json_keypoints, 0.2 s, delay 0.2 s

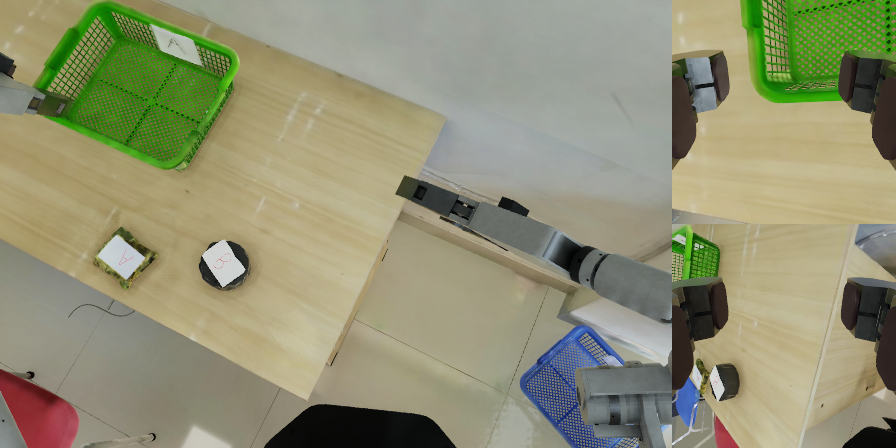R 595 -54 855, 47 61 -64, -9 -69 -72, 100. L 738 643 874, 42 14 -90, -39 -86 -31, 100. Camera 273 26 1712, 30 7 -95, 10 -99 -4
{"right": {"points": [538.2, -127.4, 931.3, 599.8, -12.7, 898.6, 589.6, -95.2, 811.5]}, "left": {"points": [688.1, 626.2, 981.4, 714.7, 590.5, 854.7, 762.0, 694.6, 892.5]}}

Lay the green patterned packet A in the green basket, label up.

{"right": {"points": [538.2, -127.4, 931.2, 599.8, -12.5, 898.7, 589.5, -95.4, 811.2]}, "left": {"points": [621.1, 615.2, 964.1, 610.5, 570.3, 837.8, 701.6, 647.2, 861.3]}}
